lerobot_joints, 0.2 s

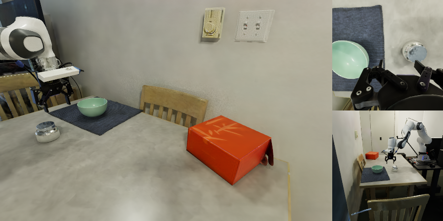R joints 27 36 0 -99 -3 137 -64, 606 303 112, 4 -2 -100, -100 -2 -4, 87. Camera 313 -445 414, 77 49 -41, 55 -83 3
{"j1.pos": 26.8, "j2.pos": 35.8, "j3.pos": 0.5, "j4.pos": -99.1, "j5.pos": -2.7, "j6.pos": 137.2, "j7.pos": -64.4, "grip.pos": 100}

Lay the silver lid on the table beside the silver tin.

{"j1.pos": 26.8, "j2.pos": 29.9, "j3.pos": 1.1, "j4.pos": -108.7, "j5.pos": -1.7, "j6.pos": 140.7, "j7.pos": -63.0, "grip.pos": 100}
